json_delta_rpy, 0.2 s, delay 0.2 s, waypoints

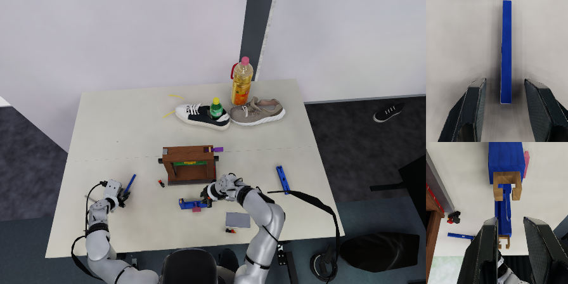R 289 -17 111, -2 50 -86, -100 -3 1, 20. L 363 310 13, 66 -28 -70, -38 -93 2, 31. Camera 36 -40 1035, 47 -3 -88, -5 -100 1

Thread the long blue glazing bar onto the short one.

{"right": {"position": {"x": 0.1, "y": 0.2, "z": 0.0}, "rotation": {"roll": -0.4, "pitch": 0.3, "yaw": 0.6}, "grip": 0.26}, "left": {"position": {"x": 0.5, "y": -1.0, "z": -3.5}, "rotation": {"roll": 1.0, "pitch": 0.1, "yaw": -0.9}, "grip": 0.00}}
